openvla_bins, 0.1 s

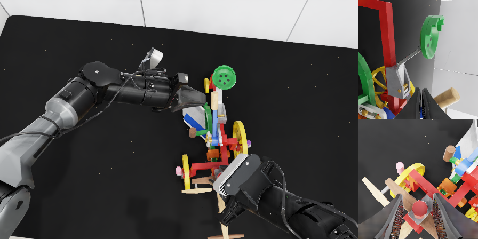R 80 111 653, -54 -19 82, 66 -70 27, 28. L 42 -45 697, 91 9 40, 41 -35 -84, 0. Camera 800, 0 -36 -93

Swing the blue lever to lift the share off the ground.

128 128 128 128 128 128 73 128 128 128 128 128 128 0
